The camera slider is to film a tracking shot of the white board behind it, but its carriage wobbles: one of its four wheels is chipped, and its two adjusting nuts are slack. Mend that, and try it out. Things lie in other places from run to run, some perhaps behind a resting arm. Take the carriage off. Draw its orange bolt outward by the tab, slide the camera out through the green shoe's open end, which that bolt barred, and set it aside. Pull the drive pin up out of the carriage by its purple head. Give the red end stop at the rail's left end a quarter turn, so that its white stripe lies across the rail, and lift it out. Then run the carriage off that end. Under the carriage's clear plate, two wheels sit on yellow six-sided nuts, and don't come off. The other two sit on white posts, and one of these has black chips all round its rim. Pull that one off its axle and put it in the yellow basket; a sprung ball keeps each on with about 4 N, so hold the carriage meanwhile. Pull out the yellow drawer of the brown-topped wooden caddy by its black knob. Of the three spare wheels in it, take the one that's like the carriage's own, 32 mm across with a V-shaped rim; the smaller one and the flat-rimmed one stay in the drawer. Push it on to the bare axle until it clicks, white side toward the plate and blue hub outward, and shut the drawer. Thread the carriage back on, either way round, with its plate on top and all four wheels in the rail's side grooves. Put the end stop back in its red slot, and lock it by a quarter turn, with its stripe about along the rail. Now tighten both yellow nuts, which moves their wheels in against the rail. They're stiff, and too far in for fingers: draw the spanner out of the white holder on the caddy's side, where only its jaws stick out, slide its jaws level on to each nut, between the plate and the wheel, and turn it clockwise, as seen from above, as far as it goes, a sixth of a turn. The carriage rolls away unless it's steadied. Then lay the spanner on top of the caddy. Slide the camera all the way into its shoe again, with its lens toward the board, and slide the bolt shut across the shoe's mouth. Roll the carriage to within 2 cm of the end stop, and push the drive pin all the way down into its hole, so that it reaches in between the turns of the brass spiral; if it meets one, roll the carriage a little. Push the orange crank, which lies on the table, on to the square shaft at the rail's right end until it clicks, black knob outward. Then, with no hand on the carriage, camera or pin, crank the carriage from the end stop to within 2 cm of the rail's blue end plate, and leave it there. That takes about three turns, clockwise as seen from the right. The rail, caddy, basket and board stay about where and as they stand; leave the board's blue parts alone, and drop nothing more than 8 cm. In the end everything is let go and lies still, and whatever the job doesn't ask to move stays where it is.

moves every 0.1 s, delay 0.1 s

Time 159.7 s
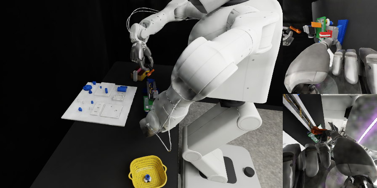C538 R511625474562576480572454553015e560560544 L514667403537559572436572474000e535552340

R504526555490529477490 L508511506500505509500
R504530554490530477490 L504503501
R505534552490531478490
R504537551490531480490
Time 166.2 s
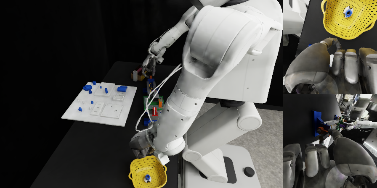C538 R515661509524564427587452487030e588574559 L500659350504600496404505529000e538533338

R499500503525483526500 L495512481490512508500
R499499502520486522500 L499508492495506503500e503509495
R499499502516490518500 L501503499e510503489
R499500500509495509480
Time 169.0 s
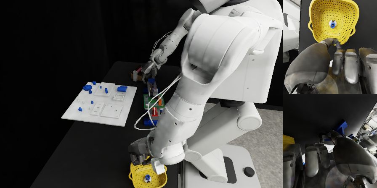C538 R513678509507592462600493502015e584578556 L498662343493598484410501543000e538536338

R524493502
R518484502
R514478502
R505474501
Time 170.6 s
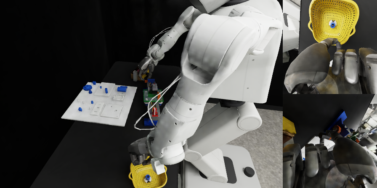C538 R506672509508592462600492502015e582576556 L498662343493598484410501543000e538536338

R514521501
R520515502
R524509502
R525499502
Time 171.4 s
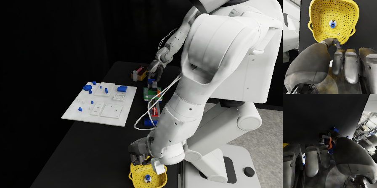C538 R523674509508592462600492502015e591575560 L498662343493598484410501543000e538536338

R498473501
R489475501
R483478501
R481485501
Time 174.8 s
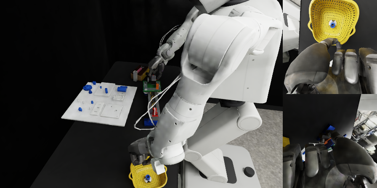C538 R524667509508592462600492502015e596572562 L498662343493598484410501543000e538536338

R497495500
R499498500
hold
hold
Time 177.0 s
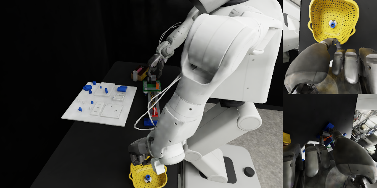C538 R523663511508592462600492501034e599570563 L498662343493598484410501543000e538536338

R499468515500500500509
R499472513500500501510
R500478510500500501507
R500488505
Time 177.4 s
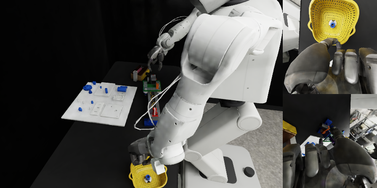C538 R523650517508592462600492501047e606566564 L498662343493598484410501543000e538536338

R499497502
hold
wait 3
L499513501
L499526502501501501500
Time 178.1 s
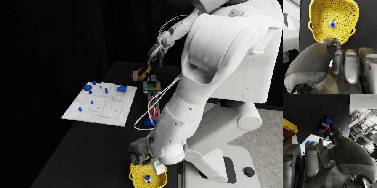C538 R523649517508592462600492501047e608566564 L498663343493598484410501543000e537538338

L500526504
L499521504
L497512505e501511498
L496504506e504504495
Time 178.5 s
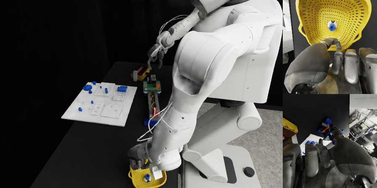C538 R523649517508592462600492501048e608566564 L496673345492599485410500544000e534546340

L495501506
L494500507
L494500507
L494500507
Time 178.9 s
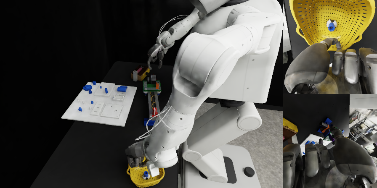C538 R523649517508592462600492501048e608566564 L494673347492599485410500543000e534547340

L497500504
hold
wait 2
L501500499
L502499498
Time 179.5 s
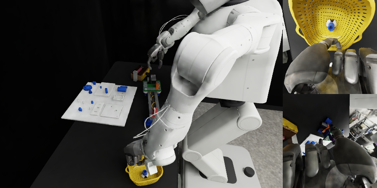C538 R523649517508592462600492501048e608566564 L493673348492599485410500543000e534547340

L503498497
L503498496
L503497496
L504496497
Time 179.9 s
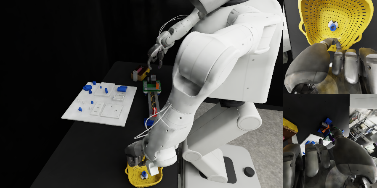C538 R523649517508592462600492501048e608566564 L494672347492598484410500543000e535546340

L503492497e510493490
L502489497e511491489
L501479497
L500469499
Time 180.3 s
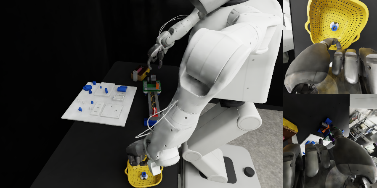C538 R523649517508592462600492501048e608566564 L496668346493599485410500544000e538543336

L498467509500499501514
L496468518500499501512
L495468526500500501524
L495469531500500501518
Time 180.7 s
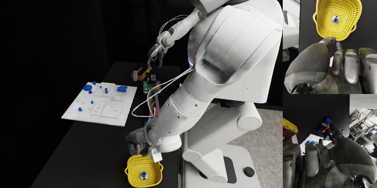C538 R523649517508592462600492501048e608566564 L496655351493599484410501543014e545532333

L495474527500500501520
L496478523500500501513
L497488512500500500506
L498497502
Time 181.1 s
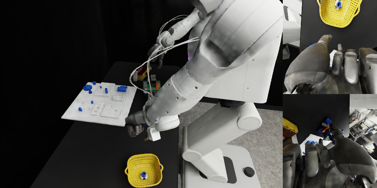C538 R523649517508592462600492501048e608566564 L495645362493598484410500543037e546524333

hold
hold
hold
hold
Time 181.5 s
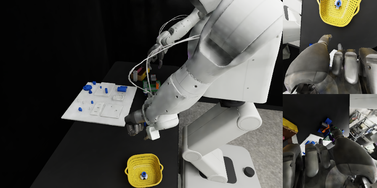C538 R523649517508592462600492501048e608566564 L494644362493598484410500543037e546524334

hold
hold
hold
hold
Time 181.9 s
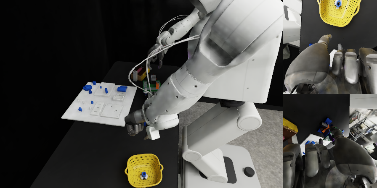C538 R523649517508592462600492501048e608566564 L494644362493599484410500543037e546524334

hold
hold
hold
hold
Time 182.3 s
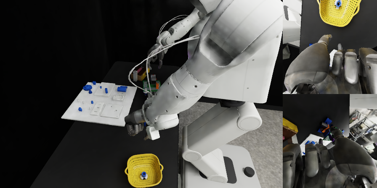C538 R523649517508592462600492501048e608566564 L494644362493599484410500543037e546524334

hold
hold
hold
hold
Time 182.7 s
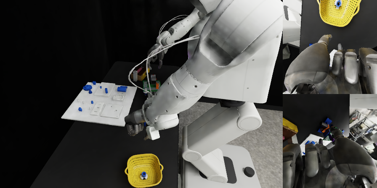C538 R523649517508592462600492501048e608566564 L494644362493599484410500543037e546524334

done
